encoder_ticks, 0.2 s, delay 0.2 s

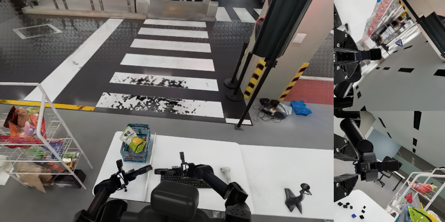R joints -41 -26 64 -73 -78 29 49, 379 114 226, -11 99 -1, 57 6 -82, 23. L joints 1 39 -13 -84 70 24 -68, 396 163 244, 35 -91 22, -65 -7 76, 15. Camera -101 31 1332, 69 3 -72, 6 -100 2
1587,1754,2772,1213,1159,2374,2611,23,2056,2497,1901,1097,2843,2325,1277,15

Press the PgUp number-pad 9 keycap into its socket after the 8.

1557,1785,2755,1281,1029,2537,2561,24,2027,2433,1887,1186,2730,2129,1154,0
